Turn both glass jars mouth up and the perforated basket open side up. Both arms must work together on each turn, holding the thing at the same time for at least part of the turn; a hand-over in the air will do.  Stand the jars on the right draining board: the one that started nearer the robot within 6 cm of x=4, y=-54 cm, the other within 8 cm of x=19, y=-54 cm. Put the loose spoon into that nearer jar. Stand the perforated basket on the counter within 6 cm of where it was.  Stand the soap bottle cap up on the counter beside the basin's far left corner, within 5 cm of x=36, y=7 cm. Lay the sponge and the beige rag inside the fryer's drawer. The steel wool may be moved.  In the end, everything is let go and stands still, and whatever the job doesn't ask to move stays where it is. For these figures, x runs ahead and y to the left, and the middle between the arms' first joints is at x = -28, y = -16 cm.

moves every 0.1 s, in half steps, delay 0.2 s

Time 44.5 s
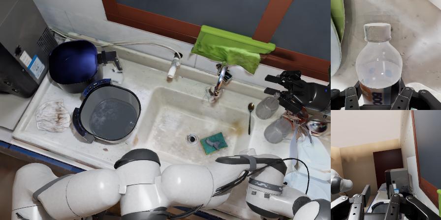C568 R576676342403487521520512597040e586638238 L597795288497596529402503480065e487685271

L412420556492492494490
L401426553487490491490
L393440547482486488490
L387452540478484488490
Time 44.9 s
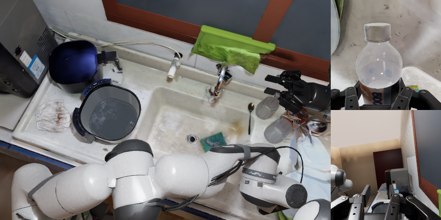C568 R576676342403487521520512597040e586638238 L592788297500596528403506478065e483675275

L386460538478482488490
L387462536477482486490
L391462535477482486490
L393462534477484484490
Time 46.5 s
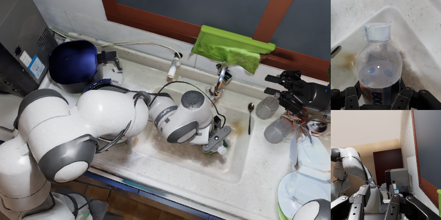C568 R576676342403487521520512597040e586638238 L545775333528596494424519438065e443643296

L420464547486486479490
L422466547486484479490
L424466548486484479490
L426466546486484479490
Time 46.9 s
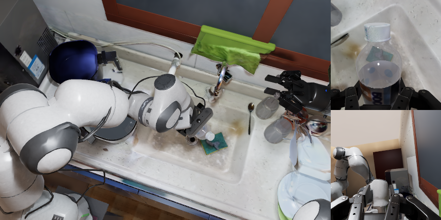C568 R576676342403487521520512597040e586638238 L534772343539591489432520429065e433641299

L428464545484486480490
L431464542482486480490
L433460544481486478490
L438460544483484476490
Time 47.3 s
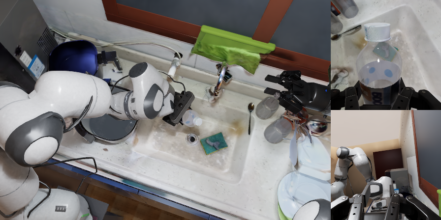C568 R576676342403487521520512597040e586638238 L523770353550586487443521421065e424640301

L443456547482484474490
L448454550484484471490
L453452555484484471490
L456452558483482469490
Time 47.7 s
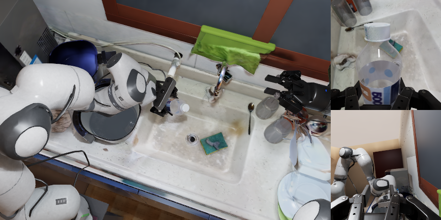C568 R576676342403487521520512597040e586638238 L512767363560579486455520413065e417640302

L462452563485482467490
L465454566484482465490
L466454570483480463490
L464456572485480463490
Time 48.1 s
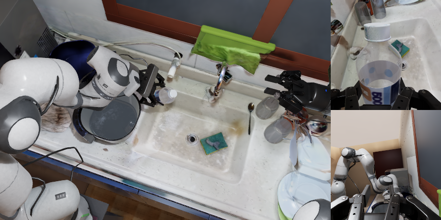C568 R576676342403487521520512597040e586638238 L502763372570570489467517407065e410640304

L465454576485478461490
L466454578487478460490
L466452580487478460490
L466452580487478460490
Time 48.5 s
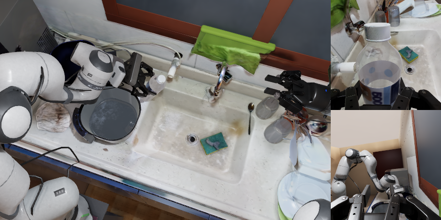C568 R576676342403487521520512597040e586638238 L494760383580559493482513403065e403643307

L467450582487478460490
L465450583489476460490
L465460583489476461490
L469470575490478463490
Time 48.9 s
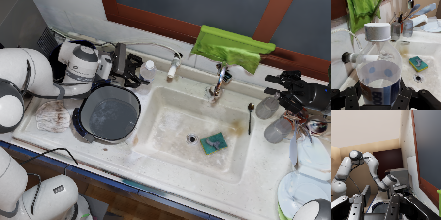C568 R576676342403487521520512597040e586638238 L487756395589546501497508400065e396647311

L479478560493484469490
L495492541497492476490
L505502526501496483490
L511504516503500487490
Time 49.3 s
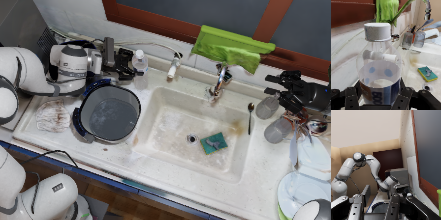C568 R576676342403487521520512597040e586638238 L480756404593536509509501400065e390652315

L512502513503500489490
L512496513504500491490
L511494511504500493490
L511494511504500493490
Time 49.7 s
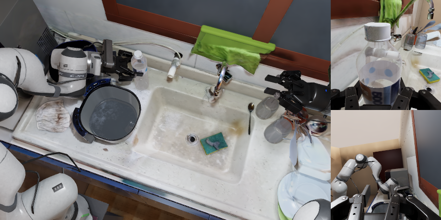C568 R576676342403487521520512597040e586638238 L480760405594533509510499401065e387656318

L511496511504500493490
L511498511505500495490
L510498512505500495490
L509498510505500495490
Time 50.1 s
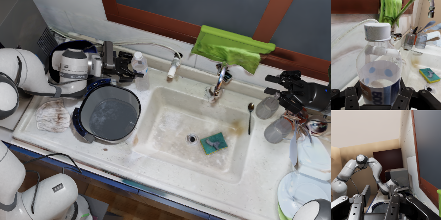C568 R576676342403487521520512597040e586638238 L480762405594532509510499401065e387658320

L509496510505500495490
L508498508505500496490
L508498508505500496490
L508498508505500496490
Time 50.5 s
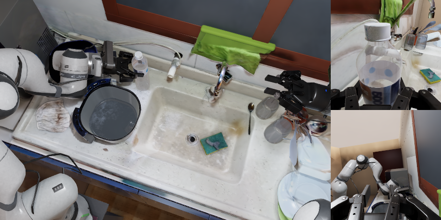C568 R576676342403487521520512597040e586638238 L480762406595531509510499401065e387659320

L507498509505500496490
L506498507
L504498505
hold
hold
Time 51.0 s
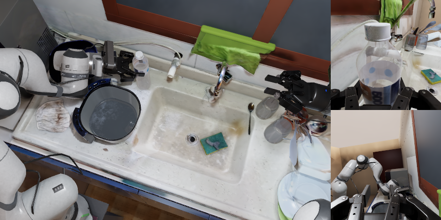C568 R576676342403487521520512597040e586638238 L481762406595530510510501400065e387659321

hold
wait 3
L500498500500500500524
L498498501500500500524
L498498501500500500524
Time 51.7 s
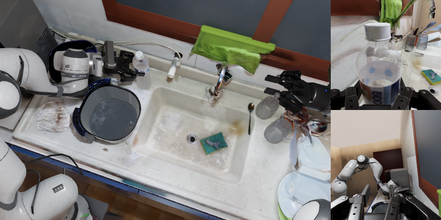C568 R576676342403487521520512597040e586638238 L481762407595529510510501400065e387660321

L500496500500500500517
L481478497499500498509
L459462495
L435448491
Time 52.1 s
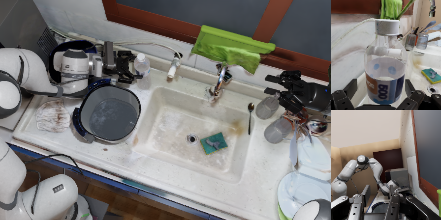C568 R576676342403487521520512597040e586638238 L481763407595529510510501401089e387660321

L417436486
L413422462497500505500
L416412438494500508500
L447412409490498515500
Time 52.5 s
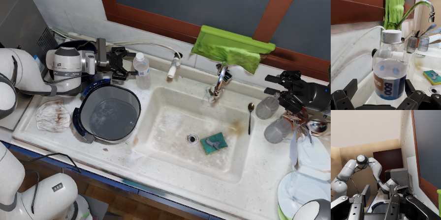C568 R576676342403487521520512597040e586638238 L473758409596527512512503401088e385657318

L477414390486496518500
L510424381485492521500
L526436378485490521500
L531448379486490523500
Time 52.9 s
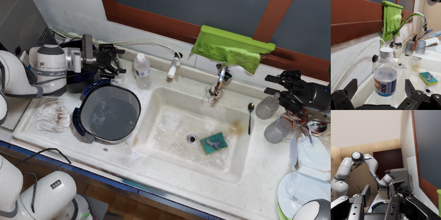C568 R576676342403487521520512597040e586638238 L465745403595528514513502401088e388646307

L527456380486488523500
L521458384486486523500
L518460387486486523500
L518462387486486523500
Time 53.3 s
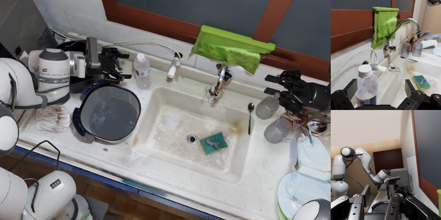C568 R576676342403487521520512597040e586638238 L472735391593534516517500401088e403634291

L519466389488486524500
L519468391488484524500
L518468393488484524500
L516468394488482522500
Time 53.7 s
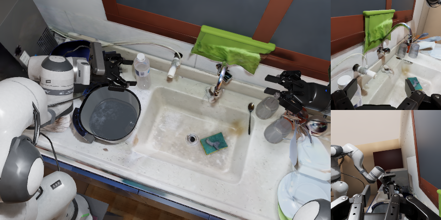C568 R576676342403487521520512597040e586638238 L478727379590540518521497402088e420629271

L513466397489482522500
L514470401489482520500
L516472402489482520500
L519476405490482517500
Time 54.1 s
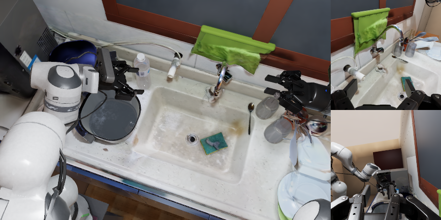C568 R576676342403487521520512597040e586638238 L485720367586547521526496403088e435633248

L522480409490482517500
L523486412492482515500
L525490418492482515500
L527496426494482514500
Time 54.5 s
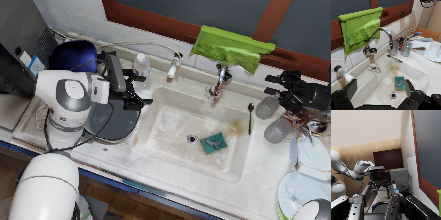C568 R576676342403487521520512597040e586638238 L493713354582553522529495404088e440642226

L530502436494480516500
L536512442494482516500
L540518449496482516500
L546526458497484513500
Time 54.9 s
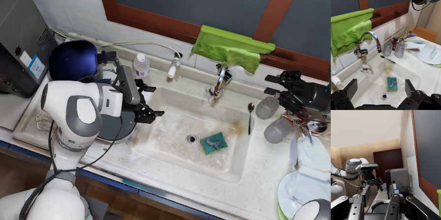C568 R576676342403487521520512597040e586638238 L502707341580557522531493405088e438652209

L550530465497484511500
L555536474498486509500
L561538481498488509500
L565544488500490508500
